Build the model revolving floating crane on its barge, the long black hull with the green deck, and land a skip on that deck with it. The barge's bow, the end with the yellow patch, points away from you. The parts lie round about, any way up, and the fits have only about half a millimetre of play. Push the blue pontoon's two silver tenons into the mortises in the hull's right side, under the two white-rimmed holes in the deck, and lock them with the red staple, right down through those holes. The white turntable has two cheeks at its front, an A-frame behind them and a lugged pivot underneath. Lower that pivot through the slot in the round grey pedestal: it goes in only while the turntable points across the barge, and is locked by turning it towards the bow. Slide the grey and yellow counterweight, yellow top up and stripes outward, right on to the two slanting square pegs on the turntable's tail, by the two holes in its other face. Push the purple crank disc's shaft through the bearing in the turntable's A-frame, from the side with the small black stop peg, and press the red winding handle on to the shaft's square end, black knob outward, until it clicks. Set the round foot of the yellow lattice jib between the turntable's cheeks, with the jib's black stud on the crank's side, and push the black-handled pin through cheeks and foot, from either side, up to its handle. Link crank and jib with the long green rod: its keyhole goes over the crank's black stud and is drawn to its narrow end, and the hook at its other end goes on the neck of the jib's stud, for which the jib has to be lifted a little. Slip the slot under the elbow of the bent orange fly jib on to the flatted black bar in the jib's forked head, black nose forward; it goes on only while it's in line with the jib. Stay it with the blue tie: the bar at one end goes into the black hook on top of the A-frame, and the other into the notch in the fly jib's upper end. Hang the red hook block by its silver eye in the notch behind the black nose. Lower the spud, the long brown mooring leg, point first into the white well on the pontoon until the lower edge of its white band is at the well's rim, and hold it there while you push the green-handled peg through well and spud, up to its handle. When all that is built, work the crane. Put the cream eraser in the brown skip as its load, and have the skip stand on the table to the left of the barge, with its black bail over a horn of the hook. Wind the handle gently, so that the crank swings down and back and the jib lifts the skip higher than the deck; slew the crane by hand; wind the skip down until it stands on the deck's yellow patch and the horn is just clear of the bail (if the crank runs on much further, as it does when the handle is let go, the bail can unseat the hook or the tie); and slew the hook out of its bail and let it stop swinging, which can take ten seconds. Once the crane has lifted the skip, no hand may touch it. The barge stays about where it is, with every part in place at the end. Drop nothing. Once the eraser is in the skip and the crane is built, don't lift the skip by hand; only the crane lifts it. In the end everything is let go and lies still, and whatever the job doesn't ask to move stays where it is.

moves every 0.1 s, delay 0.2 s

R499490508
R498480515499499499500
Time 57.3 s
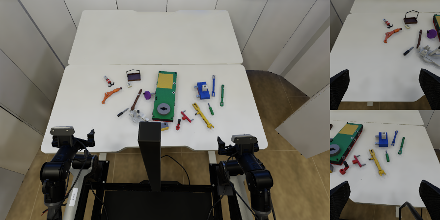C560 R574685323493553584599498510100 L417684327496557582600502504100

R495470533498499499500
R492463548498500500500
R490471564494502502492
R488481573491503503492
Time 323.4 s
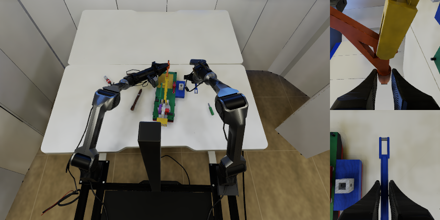C560 R547713419507589546600496493010 L509707439590493543502599511018

R444452475507501501491
R444454473508501502491
R443456471508501503491
R445465471508501505491
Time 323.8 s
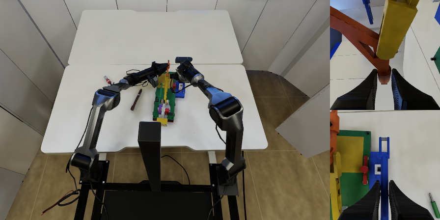C560 R528700411509586550600494493010 L509707439590493543502599511018

R447473471508501506491
R463492482506501505491
R478506492505501504491
R491507500503501503491
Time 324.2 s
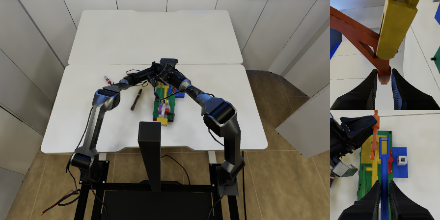C560 R510692401506583556600497493010 L509707439590493543502599511018

R496504504
R495499504
R495498504
R495498504
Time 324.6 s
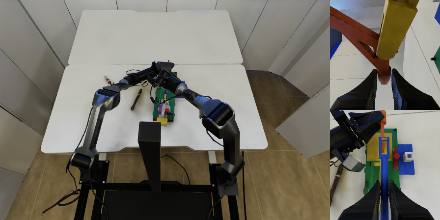C560 R507694399506582557600499491010 L509707439590493543502599511018

R495498504
R496499503
R497499503
R498499502
hold
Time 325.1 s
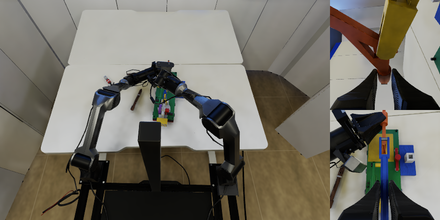C560 R506694399505581558600500492010 L509707439590493543502599511018

hold
hold
hold
hold
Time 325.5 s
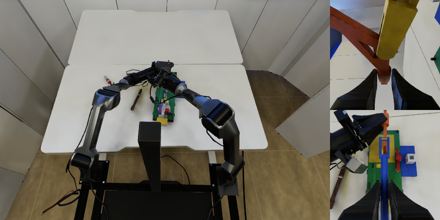C560 R506693400504581558600500492010 L509707439590493543502599511018

R500502500
R501504501501500499491
R501506502
R501508501
R502510500
R504510500500501498491
R504509499
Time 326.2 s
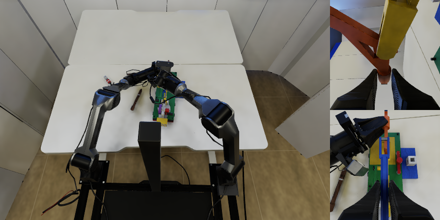C560 R505694401504580560600501492010 L509707439590493543502599511018

R504509499
R502509497
R500509495
R500509494
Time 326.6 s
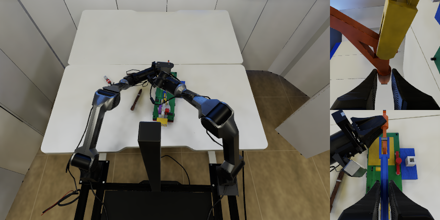C560 R506695401505579561600500491010 L509707439590493543502599511018

R501508494
R500508493
R500508493
R500507493
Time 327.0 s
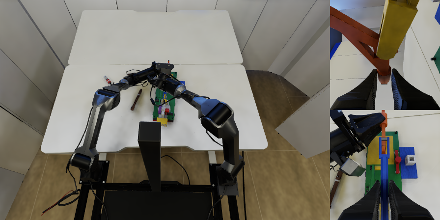C560 R506697401506579561600500491010 L509707439590493543502599511018

R501507493
R501506493
R501506493
R501505493
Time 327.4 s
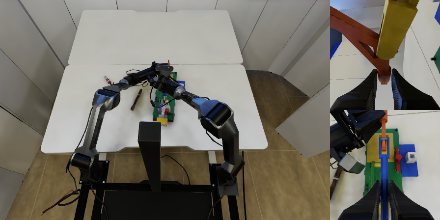C560 R506699400506579561600499491010 L509707440590494543502599511018

R501504493
R501504493
R501504493
R501504493
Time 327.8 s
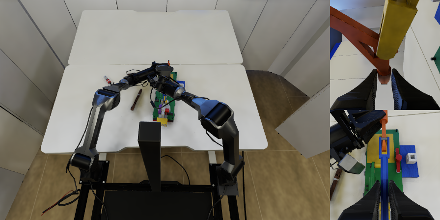C560 R506699400506579561600500491010 L509707440590494543502599512018

R501504493
R500504495
R501502498
hold
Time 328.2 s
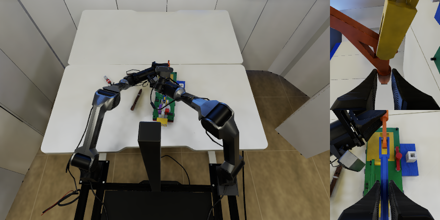C560 R506699399506579561600499492010 L509707439590494543501599512018

hold
L499500500500500500514
L500500500500500500512
L489501496500500500508
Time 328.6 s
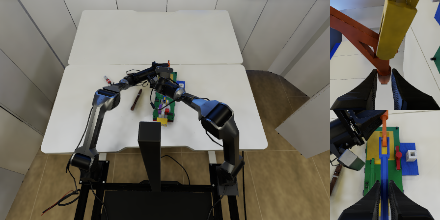C560 R506700398506579561600499491010 L509707439590494543502599512020

L478502492
L472502485497501500500
L468502482495501500500
L474499478487502500500
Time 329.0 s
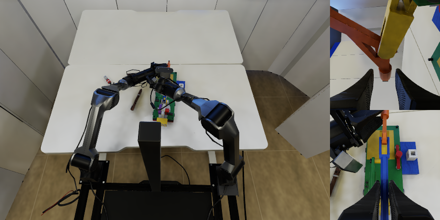C560 R506700398506580560600500491010 L506707438590494543502600509029

L480497474481503500500
L484494469474504499519
L486494465470503499519
L486497461466502500531
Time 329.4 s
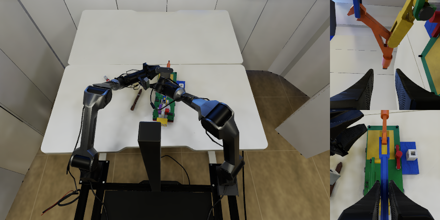C560 R506700398506580560600500491010 L497705432590500543503600493034

L486498459465501500523
L486501455464500501532
L487503451464499501522
L490507446466499502519
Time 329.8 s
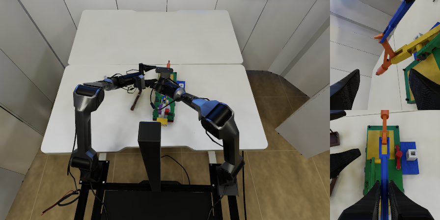C560 R506700398506580560600500491010 L493701419591514539504590458075

L491510443467499503509
L492513446471499504500
L492516449475500505500
L492516459481500504500
